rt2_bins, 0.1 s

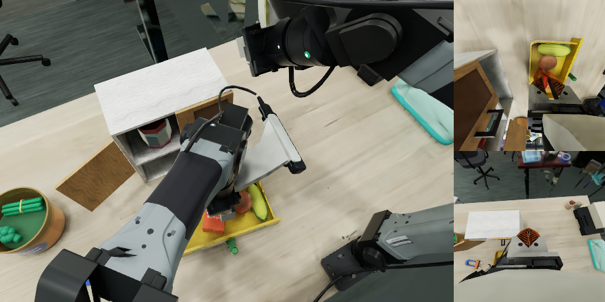R 372 -154 326, 74 -5 -67, -7 -100 0, 0. L 235 -10 64, 0 1 -100, -99 14 0, 19. Camera 66 58 659, 41 -21 -89, -46 -89 0

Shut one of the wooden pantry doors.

0 128 128 128 128 128 128 255 129 132 130 128 128 121 221
